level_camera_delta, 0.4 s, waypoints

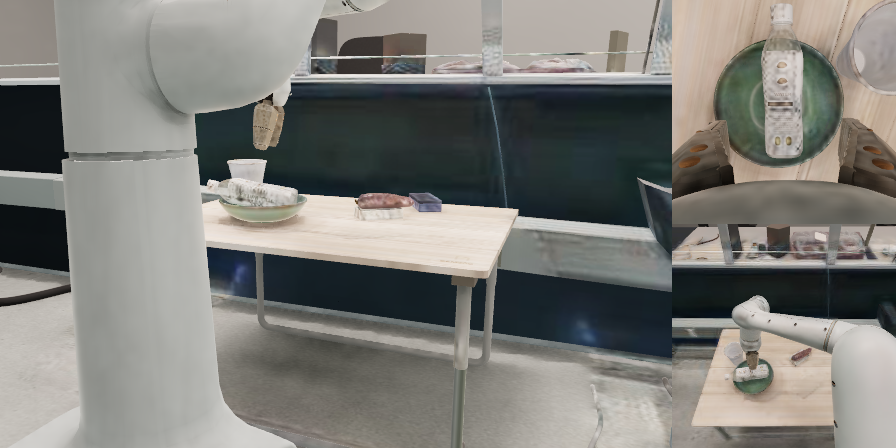R -163 87 1272, -19 98 4, 12 -2 99, 105. Camera 268, 0 21 98, 100 0 0

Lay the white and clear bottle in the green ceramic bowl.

done
